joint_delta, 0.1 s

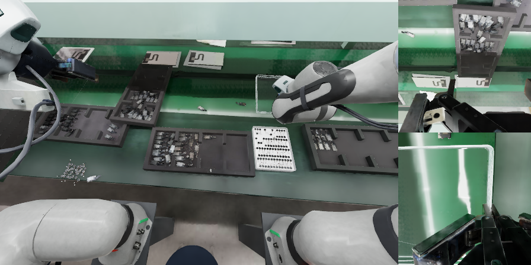R joints -16 17 13 -142 -11 172 -83, 534 -309 40, 24 2 -97, -97 0 -24, 4. L joints 4 -64 7 -159 1 127 9, 350 366 400, 51 -1 -86, 0 100 -2, 88. Camera 43 10 704, 47 7 -88, 8 -100 -3

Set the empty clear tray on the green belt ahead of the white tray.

R562540448541467512541496
